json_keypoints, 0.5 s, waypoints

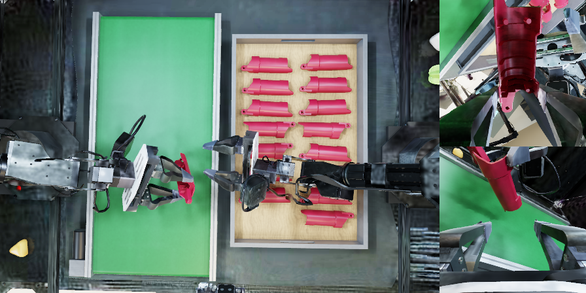R 3 43 115, 11 97 -20, 86 0 51, 58. L -51 88 164, -10 -86 -51, 72 -41 56, 38. Camera 10 -1 885, 3 3 -100, 2 -100 -3
{"right": {"points": [-10.6, -73.6, 138.1, -30.6, 43.2, 94.9, 36.5, 43.4, 134.2]}, "left": {"points": [-39.3, 191.1, 225.3, -30.2, 76.4, 180.5, -72.1, 100.3, 148.3]}}

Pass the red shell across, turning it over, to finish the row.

{"right": {"points": [-13.7, -74.5, 157.2, -24.4, 47.4, 126.0, 39.6, 39.1, 171.9]}, "left": {"points": [-36.6, 206.5, 236.0, -31.4, 87.5, 218.9, -47.5, 90.1, 207.3]}}
